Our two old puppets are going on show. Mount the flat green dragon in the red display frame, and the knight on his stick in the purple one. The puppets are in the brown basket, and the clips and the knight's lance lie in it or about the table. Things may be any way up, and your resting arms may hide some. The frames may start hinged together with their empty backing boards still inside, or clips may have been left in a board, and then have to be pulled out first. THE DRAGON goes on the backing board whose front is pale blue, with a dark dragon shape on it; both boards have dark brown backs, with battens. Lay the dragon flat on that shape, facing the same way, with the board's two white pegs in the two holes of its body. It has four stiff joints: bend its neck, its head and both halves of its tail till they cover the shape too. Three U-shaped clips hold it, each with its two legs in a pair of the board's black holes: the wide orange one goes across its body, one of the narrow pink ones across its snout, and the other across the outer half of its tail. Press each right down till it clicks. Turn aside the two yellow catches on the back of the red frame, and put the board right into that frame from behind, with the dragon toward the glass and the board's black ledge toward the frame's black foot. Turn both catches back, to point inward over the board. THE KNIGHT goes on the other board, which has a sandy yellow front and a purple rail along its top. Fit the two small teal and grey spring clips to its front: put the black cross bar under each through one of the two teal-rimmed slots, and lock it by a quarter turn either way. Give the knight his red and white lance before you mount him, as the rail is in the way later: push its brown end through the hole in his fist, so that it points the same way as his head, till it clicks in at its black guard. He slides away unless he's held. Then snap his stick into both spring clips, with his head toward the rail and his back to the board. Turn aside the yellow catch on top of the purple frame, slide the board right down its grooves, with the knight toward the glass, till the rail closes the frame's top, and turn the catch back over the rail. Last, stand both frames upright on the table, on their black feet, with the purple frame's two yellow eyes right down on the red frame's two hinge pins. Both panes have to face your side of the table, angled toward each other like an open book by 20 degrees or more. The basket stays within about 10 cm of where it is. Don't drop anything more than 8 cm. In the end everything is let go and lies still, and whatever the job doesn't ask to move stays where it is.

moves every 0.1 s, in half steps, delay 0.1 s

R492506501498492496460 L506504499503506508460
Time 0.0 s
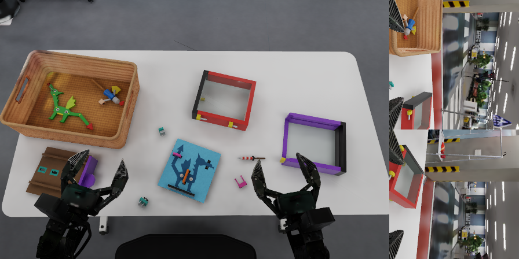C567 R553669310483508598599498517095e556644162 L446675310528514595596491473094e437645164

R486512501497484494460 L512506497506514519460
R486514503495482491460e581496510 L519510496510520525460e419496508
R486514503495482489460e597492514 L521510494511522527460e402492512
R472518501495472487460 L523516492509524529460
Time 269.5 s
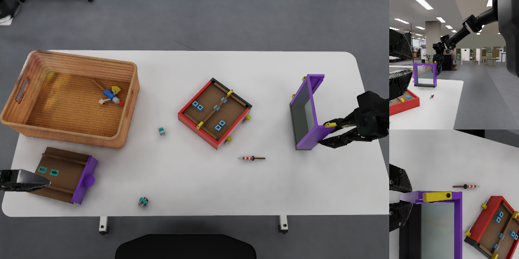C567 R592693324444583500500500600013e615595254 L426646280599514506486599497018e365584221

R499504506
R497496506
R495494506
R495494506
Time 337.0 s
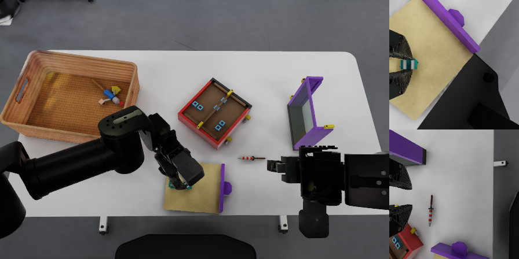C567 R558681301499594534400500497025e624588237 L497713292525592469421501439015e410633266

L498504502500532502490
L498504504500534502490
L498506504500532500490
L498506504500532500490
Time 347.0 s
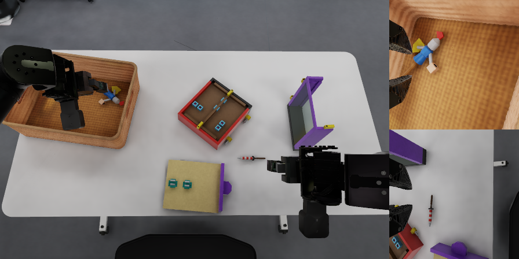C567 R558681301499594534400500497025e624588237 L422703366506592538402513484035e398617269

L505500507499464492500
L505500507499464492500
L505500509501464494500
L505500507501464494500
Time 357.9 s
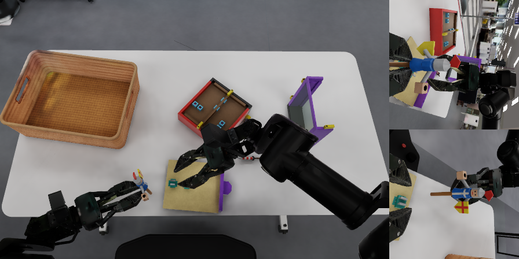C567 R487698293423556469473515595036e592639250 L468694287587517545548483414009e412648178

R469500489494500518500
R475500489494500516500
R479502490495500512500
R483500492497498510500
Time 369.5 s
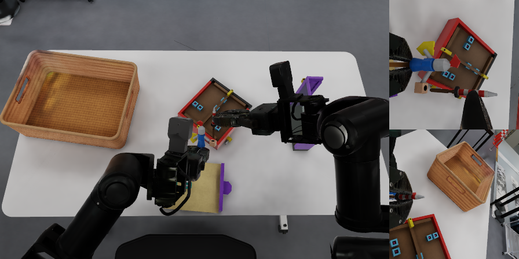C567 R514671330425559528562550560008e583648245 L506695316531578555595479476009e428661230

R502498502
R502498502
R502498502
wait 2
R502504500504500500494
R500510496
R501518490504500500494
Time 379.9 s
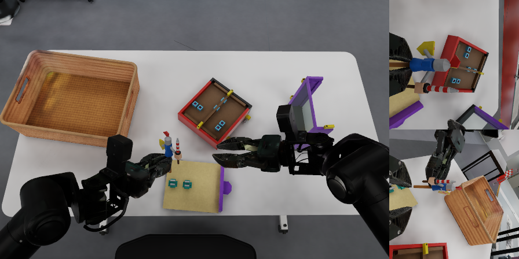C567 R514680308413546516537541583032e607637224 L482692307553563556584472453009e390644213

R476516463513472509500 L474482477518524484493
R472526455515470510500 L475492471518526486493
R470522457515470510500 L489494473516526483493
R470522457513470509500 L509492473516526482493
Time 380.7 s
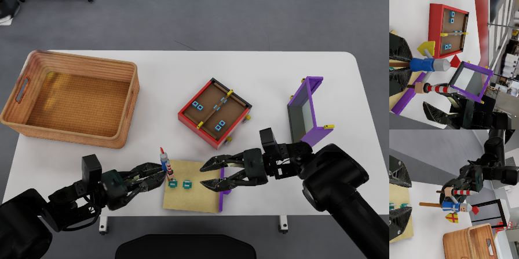C567 R505687293407535489498526597032e603641225 L484687297583535543554471421009e381634204

R492502495504494502500 L527494491509508493493
R496500500 L523494490505506494493
R496498502 L523494490505506494493
R496496502 L523494494505506494493
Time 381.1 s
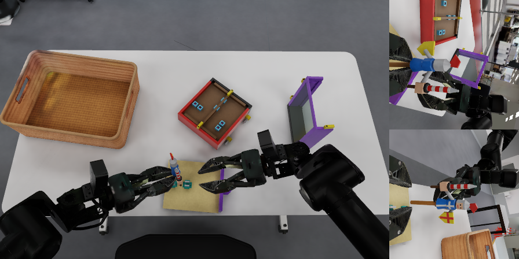C567 R504688292407534486495524597032e602642226 L490686294587529539547472416009e383637204

R496496502 L517496494502506496493
R498496502 L515494495502504498493
L515494495504504498493
L517496494504504496493
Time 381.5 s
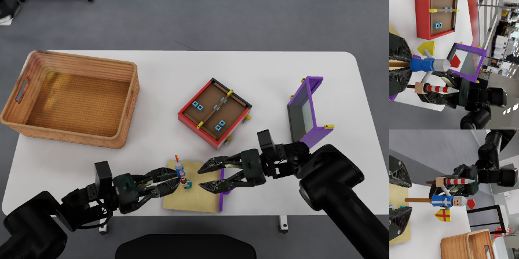C567 R504688292407534486495524597032e602642226 L494686293589527536543473414009e385639205

L515494495504504496493
L508496497
L504496500
hold
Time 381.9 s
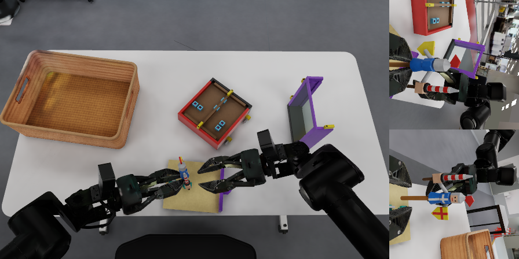C567 R503687292407534486495524597032e602643226 L496685292590525535541474413009e386640205

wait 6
R486506499500498500493
R474512499500496498493
R472514497500494498494
R480510498
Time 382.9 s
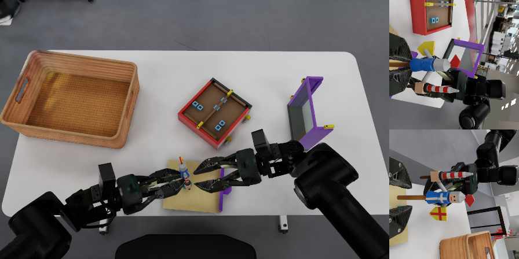C567 R500689292407534485493524597027e600644228 L496685292590525535541474413009e386640205

R484508498
R486508497
R486508499
R486508499
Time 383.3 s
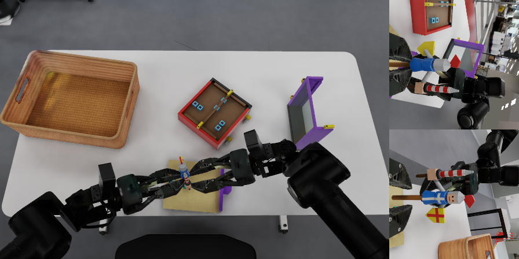C567 R497690291407534484492524597026e598645229 L496685292590524535541474413009e386640205

R486508499
R492508497
R496506500500500500475
R500504500500500500475
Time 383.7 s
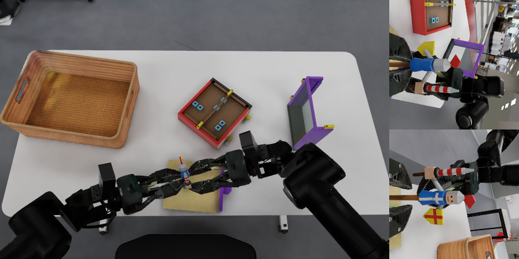C567 R495690291407534483492524597022e597646229 L496685292590524535541474413009e386640205

R500502500500500500483
R500502500500500500493
R500502500500500500493
R500502500500500500493
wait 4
L500500500500500500514
L500500500500500500514
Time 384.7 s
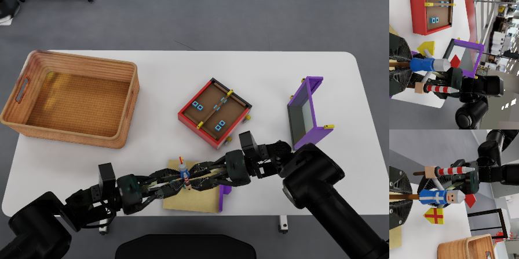C567 R494691291407534484492524597009e596646229 L496685292590525535541474413009e386640205

L500500500500500500512
L500500500498500500506
hold
hold
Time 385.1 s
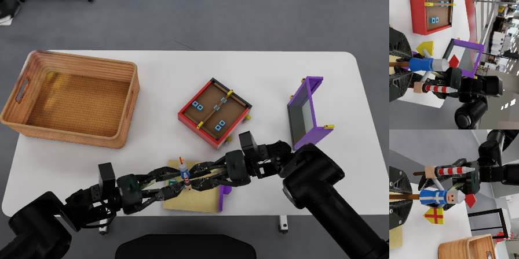C567 R495691291407534484492524597009e596646229 L496685292590524535541474413021e386640205

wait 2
L475494489
L452486481
L436490477499500506500
L434492477499500510500
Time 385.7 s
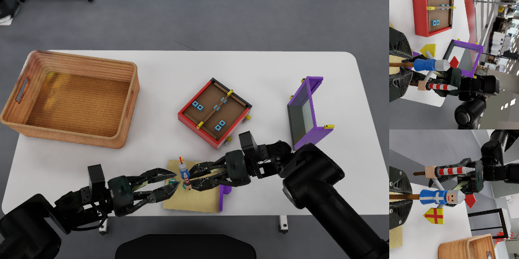C567 R495691291407534484492524597009e596646229 L490683290590525535541474413021e381634204

R500502498502494496493 L429494485498500516500
R500502498507486493493 L427498487498500522500
R500502502509484493493 L433496489498502524500
R498504504511482493493 L435498487496502524500e461400526
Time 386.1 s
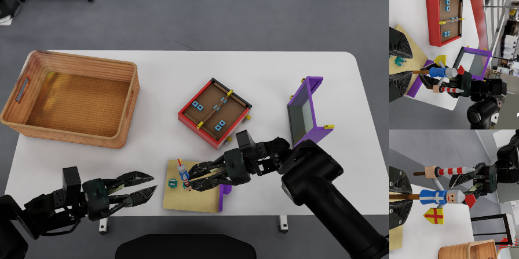C567 R495691290410537479486521597009e596646232 L475682287586536535544478413021e371617204

R498506502513480493493 L431498489496502524500e472402523
R498504502513480493493 L433500487496500524500
R500506502511480491493 L433500487496500524500
R500504502511478491493 L427498491496500524500
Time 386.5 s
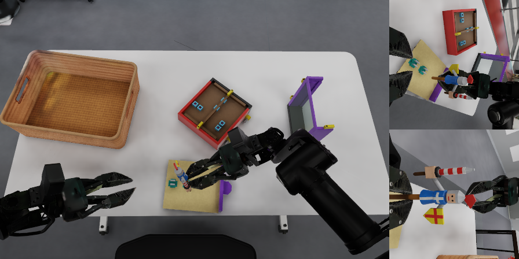C567 R494692290415544470473515595009e593645238 L461682285579552533547483413021e366602205

R498504502513478491493 L428494497498500524500
R498506502513478493493 L430494495500498524500
R498506500513478493493 L430494493498498524500
R500506502513480493493 L432496493498500522500
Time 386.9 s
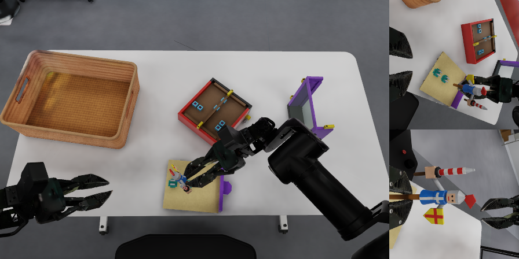C567 R494693290424551461459508591009e590644244 L446682283569566531549490414021e369602193

R500504502515478495492 L430496495498500524500
R500506502515476495492 L427498491496500524500
R500506502513480495493 L442494494498500520500
R498506504514476497492 L450498495498500516500
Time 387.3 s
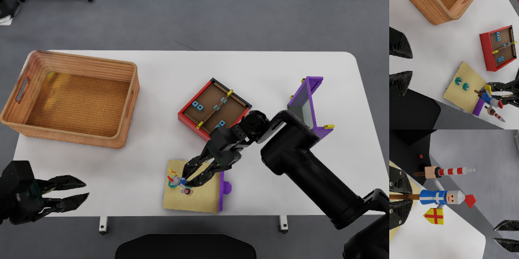C567 R494694290432558455445501584009e587642250 L432681282557577530550496414021e370599188

R500508502518470498492 L454498493496500516500
R498508504520468500493 L470500495497498510500
R500508504522468502493 L492498497
R500508504522470502493
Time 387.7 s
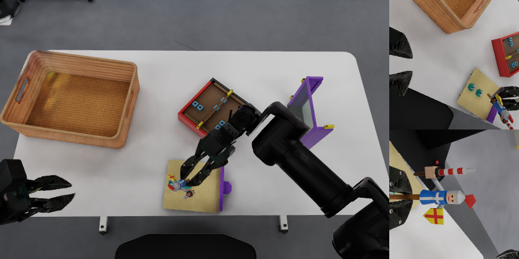C567 R494695290443565450428490569009e582641256 L425680281550582529551499414021e370598186

R500508502520470504493e482478534
R500508502520468504493e482474536
R502508504520468502493
R500508504520468504493
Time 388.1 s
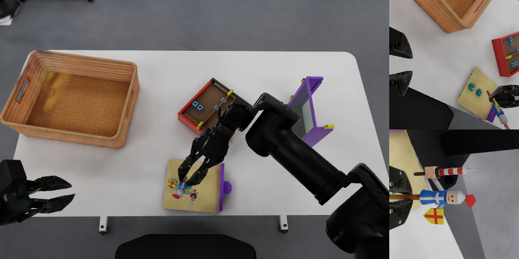C567 R493696290452571448415479548009e578638262 L425680281550582529551499414021e370598186

R500508504519470506493
R502510504522470504493e479476530
R500508502522468504493e481472532
R502508504519468506493
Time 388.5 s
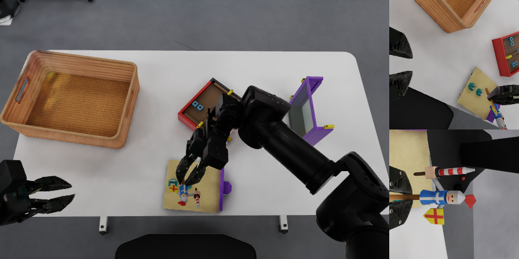C567 R493698290461577449408469524009e572635267 L425681281550582529551499414021e370598186

R500508504519468508493
R500510504519470508493
R498506504519470508493e474476523
R498506504519470508493e474476523
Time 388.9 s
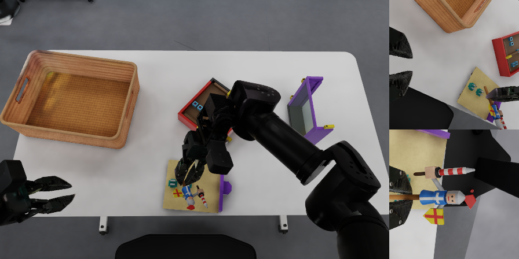C567 R493699290468582452408462497009e566632271 L425681281550582529551499414021e370598186

R503506506519468508493
R498506504517468510493
R496506504517470510493
R493502505519470512493
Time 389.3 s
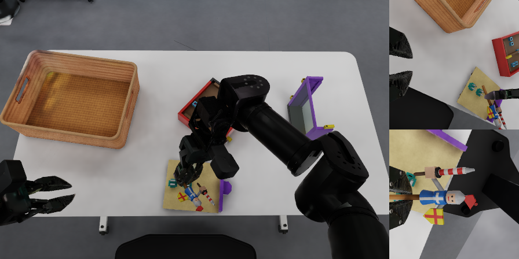C567 R493701290474586457414459469009e560628275 L425681281550582529551499414021e370598186

R496502504517470512493e489480513
R492504501517470512493e510458525
R501502508521468510493
R505502509521468508493
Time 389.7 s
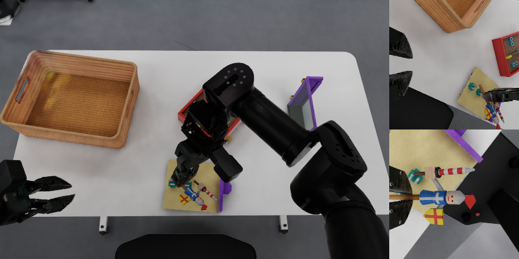C567 R491702291475589463427457446009e558624277 L425681281550582529551499414021e370598186

R502502502519468510493
R500502502519466510493
R502504500519466510493
R500504500519468510493
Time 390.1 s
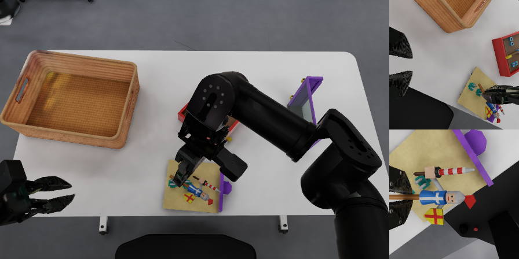C567 R491703292476592470446462425009e562620279 L425681281550582529551499414021e370598186

R498504498517468510493e533464511
R500504498517466510493e535450516
R512506505521466508492
R510508501519468508492
